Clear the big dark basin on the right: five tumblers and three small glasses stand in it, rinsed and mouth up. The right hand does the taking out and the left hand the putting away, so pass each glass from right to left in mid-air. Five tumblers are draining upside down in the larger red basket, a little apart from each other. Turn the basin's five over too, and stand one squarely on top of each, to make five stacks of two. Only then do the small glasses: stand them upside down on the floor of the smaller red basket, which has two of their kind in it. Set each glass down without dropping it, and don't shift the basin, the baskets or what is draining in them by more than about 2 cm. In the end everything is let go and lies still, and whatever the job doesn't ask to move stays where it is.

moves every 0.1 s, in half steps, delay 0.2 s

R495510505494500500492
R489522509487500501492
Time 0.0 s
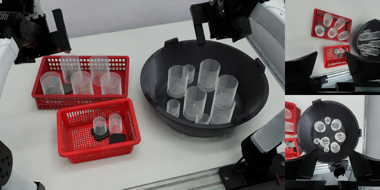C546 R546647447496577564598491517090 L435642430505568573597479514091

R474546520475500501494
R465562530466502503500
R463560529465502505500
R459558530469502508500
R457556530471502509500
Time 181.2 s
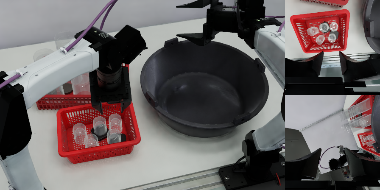C546 R520639460415523547503592461075 L473675411493593536599502514050

done
